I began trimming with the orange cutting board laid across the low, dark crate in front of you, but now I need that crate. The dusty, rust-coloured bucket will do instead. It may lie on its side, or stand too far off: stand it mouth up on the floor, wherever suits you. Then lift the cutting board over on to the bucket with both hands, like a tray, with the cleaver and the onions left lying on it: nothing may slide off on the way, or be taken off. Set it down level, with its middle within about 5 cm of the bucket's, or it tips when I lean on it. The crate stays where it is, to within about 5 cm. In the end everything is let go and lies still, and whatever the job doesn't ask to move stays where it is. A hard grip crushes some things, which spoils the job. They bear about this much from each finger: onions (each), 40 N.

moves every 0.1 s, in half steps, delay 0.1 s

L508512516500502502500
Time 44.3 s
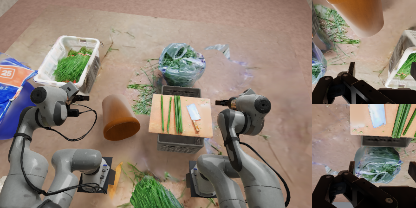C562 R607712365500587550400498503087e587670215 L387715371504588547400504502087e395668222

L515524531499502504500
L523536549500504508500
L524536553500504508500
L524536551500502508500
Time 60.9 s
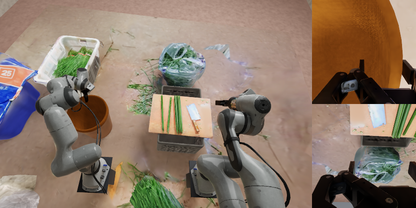C562 R607713366500587550400498503087e588668217 L340823432479595479458511590060e369689350

R507532545500500508500 L507430504501500494500
R506528541500498506500 L510430500501498494500
R505520536500498506500 L512434501501498494500
R503512521 L508462500
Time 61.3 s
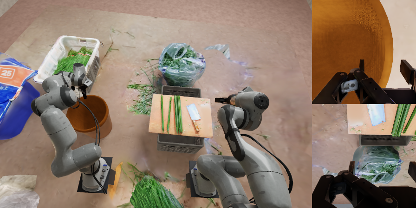C562 R609718373496587550400493503087e590662223 L342810433482596480458511590060e370683347

R504520532501500504500 L527472490498496491500
R508530543500500506500 L550478482498490485500
R512544561500500510500 L562472474496486483500
R511540563501498511500 L563476470496484484500
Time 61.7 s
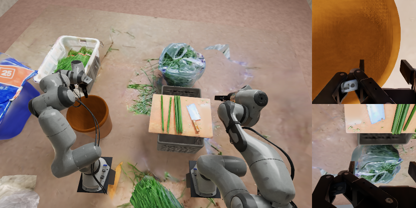C562 R611724380492587549401489503087e594656232 L349803431491597478455515588060e370678344

R509532556501498511500 L565492469496486484500
R510536552500500510500 L563494470496486484500
R510538558500500508500 L561488470496484483500
R510538560502498509500 L563486470496484483500
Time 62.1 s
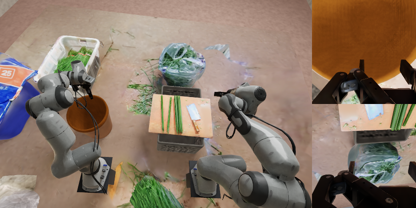C562 R613732392486586549402482503087e600648248 L363801425505597475447524582060e371673340

R511540554501498511500 L563488470496486484500
R512540550501500513500 L565488471498486485500
R512544550501500513500 L565486471498484485500
R510546550501498515500 L561488470496484483500
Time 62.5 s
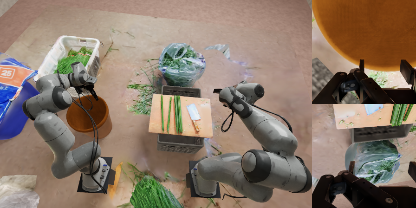C562 R615741403479584550403475503087e605645264 L377798419519595474442533575060e372669337

R513548547500498516500 L563488472496486483500
R516550545502498517500 L564488473496486483500
R516556537501500519493 L563486470498486485500
R515558531501500521493 L563488470498484485500
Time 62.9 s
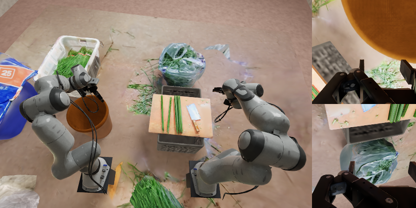C562 R618752411469581549407463503086e604644282 L390796413534590474439542567060e373666333

R514558518502498523489 L563490470496484484500
R517560508504498526494 L564490473496486483500
R516562492501498527490 L564486475498486483500
R516560485501498527494 L563486472498484483500
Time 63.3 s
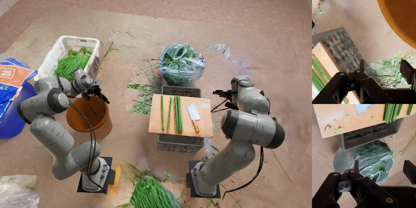C562 R621765413455574550415447502073e594647303 L404793407548585476438552558060e374662330

R512558484501500527491 L563486470498484485500
R512560484501500527495 L563488472498486485500
R512560484502498525492 L564488473496486483500
R516558483502500525500 L564488473496486483500
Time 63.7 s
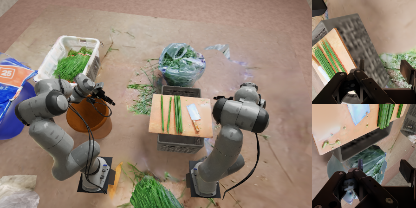C562 R624778409441564549427431502063e592656321 L417791402560577480438561550060e376659326

R515558483502500525500 L563488472498486483500
R513560483502498525500 L563486472498484485500
R515560483502498525500 L564486473498484485500
R515560483502500525500 L563486472498486483500
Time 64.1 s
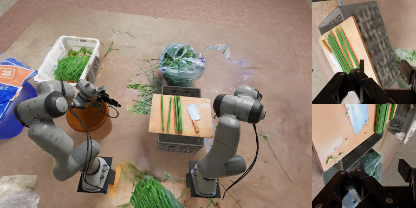C562 R627790404430551550442419501059e600668334 L431788396571569485441570541060e377657323

R515558483502500525500 L564486475498486483500
R515560483502498525500 L562486474498484483500
R515560483502498525500 L564486473498484485500
R516560483500500525500 L564488473498486485500
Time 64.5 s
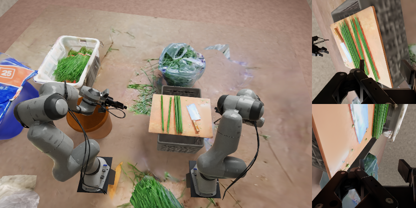C562 R630805398421535549460408501059e614686344 L446785389581558493447579531060e380655321

R515558483500500525500 L562486474498486485500
R515558483502498525500 L562486476496484483500
R515558481501498527500 L563488472498484483500
R517560480501498527500 L564488473498484483500
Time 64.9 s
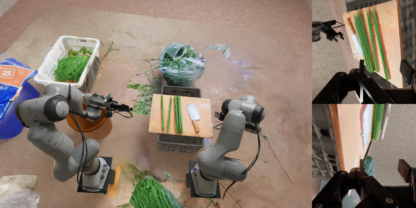C562 R633817394415520550478403501059e627704346 L459783384588547501454586524060e381654321

R517558480502500525500 L567492478496484483500
R515558481500498525500 L566496481497484481500
R513552483501498523500 L566512490497482479500
R514546487501498519500 L565522494497480479500
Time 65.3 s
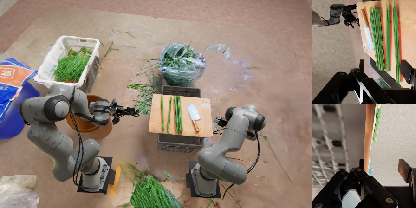C562 R636830389413504550496400500059e638722342 L473782379593535511464592515060e380658326

R510524494500498510500 L558536506497480481500
R504504499 L549546516497482481500
R499492504 L534556527498484483500
R496498501 L525560531498486483500
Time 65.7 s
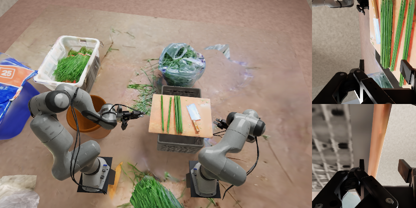C562 R637832388413500549500400500059e642730339 L483791380595522523475597508060e373673340

R497502497 L516558537499488485500
L514558536499490487500
L512560536499490489500
L512560536499490489500
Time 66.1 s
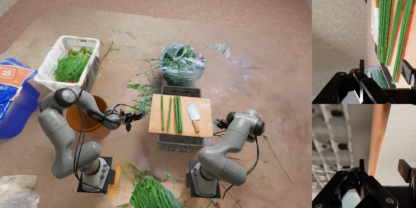C562 R637832388413500549500400501059e641729340 L485804387594514531483599505060e370691351

L509560537499492489500
L507560537499492489500
L508560535499492489500
Re510496494 L510558533499492489500
